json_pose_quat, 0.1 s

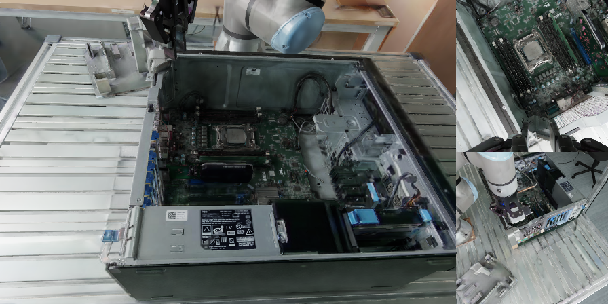R 282 -165 201, 0 0 -100, 87 -49 0, 24. Camera 753 -122 494, -62 10 -78, 6 99 8
{"arm": {"position": [0.282, -0.165, 0.201], "rotation": [0.000, 0.864, 0.504, 0.000], "gripper": 0.024}}

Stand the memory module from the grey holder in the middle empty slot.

{"arm": {"position": [0.269, -0.175, 0.205], "rotation": [0.000, 0.874, 0.487, 0.002]}}
